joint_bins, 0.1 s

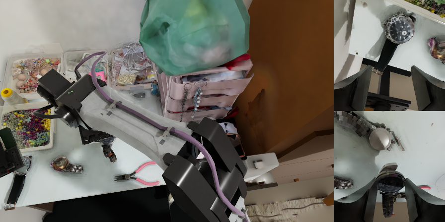R joints 45 125 106 -60 16 36, 331 65 75, 33 -6 -94, 11 -99 11, 44. L joints 15 87 58 -50 -2 -7, 254 298 78, 19 8 -98, 37 -93 -1, 66. Camera 72 -11 673, 46 -14 -88, -16 -98 8

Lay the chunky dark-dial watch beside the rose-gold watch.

132 131 129 130 129 132 0 128 128 129 128 128 127 192
